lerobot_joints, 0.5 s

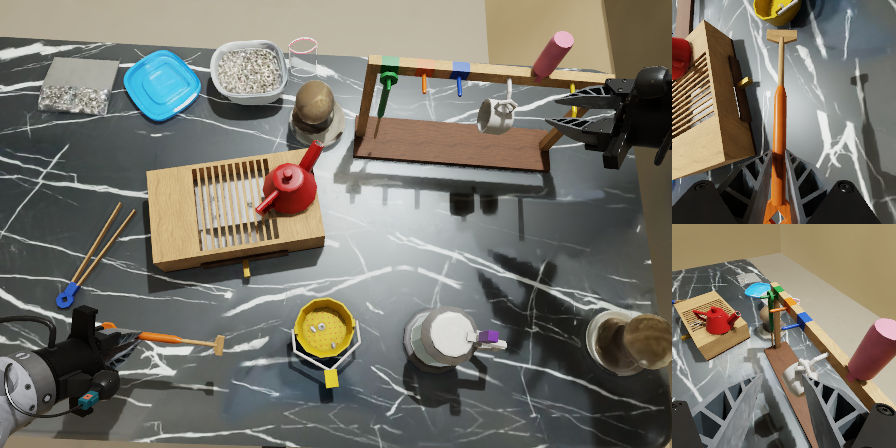R joints 13 -19 -26 -72 68 6 60, 509 -301 292, 40 71 -58, 87 -50 0, 31. L joints -1 35 40 -137 14 -5 -34, 218 263 118, 43 -40 -81, -86 9 -49, 10. Camera 164 3 854, 30 -3 -95, 3 -100 4
{"right_j1.pos": 12.9, "right_j2.pos": -19.0, "right_j3.pos": -26.3, "right_j4.pos": -71.9, "right_j5.pos": 68.5, "right_j6.pos": 6.2, "right_j7.pos": 59.7, "right_grip.pos": 38, "left_j1.pos": -1.2, "left_j2.pos": 34.9, "left_j3.pos": 39.9, "left_j4.pos": -136.9, "left_j5.pos": 13.8, "left_j6.pos": -5.3, "left_j7.pos": -33.9, "left_grip.pos": 12}

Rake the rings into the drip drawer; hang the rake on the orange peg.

{"right_j1.pos": 12.9, "right_j2.pos": -19.0, "right_j3.pos": -26.3, "right_j4.pos": -71.9, "right_j5.pos": 68.5, "right_j6.pos": 6.2, "right_j7.pos": 59.7, "right_grip.pos": 39, "left_j1.pos": -1.1, "left_j2.pos": 30.0, "left_j3.pos": 38.5, "left_j4.pos": -134.1, "left_j5.pos": 28.2, "left_j6.pos": -15.8, "left_j7.pos": -22.1, "left_grip.pos": 0}
